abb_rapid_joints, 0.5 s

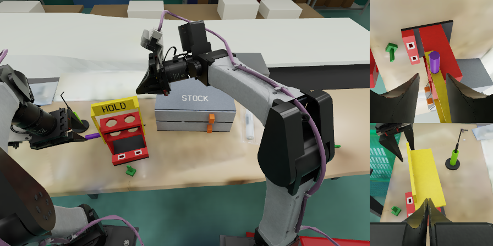R joints 30 111 99 -21 -67 -30, 338 143 267, -18 96 -21, 98 18 0, 0. L joints 35 76 66 -69 13 -76, 242 312 165, 29 -7 -96, 91 35 24, 36. Camera -69 -6 628, 64 3 -77, 7 -100 2
T_ROB_R: MoveAbsJ [30.2,110.6,98.9,-20.8,-66.8,-30.1], vmax, fine, tool0;
T_ROB_R: g_MoveTo 0.0;
T_ROB_L: MoveAbsJ [34.9,75.9,66.5,-69.0,12.9,-75.9], vmax, fine, tool0;
T_ROB_L: g_MoveTo 36.0;

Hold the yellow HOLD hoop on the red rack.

T_ROB_R: MoveAbsJ [30.2,110.7,98.6,-20.6,-67.3,-29.9], vmax, fine, tool0;
T_ROB_L: MoveAbsJ [34.8,75.9,66.5,-68.9,12.9,-76.1], vmax, fine, tool0;
T_ROB_L: g_MoveTo 36.2;
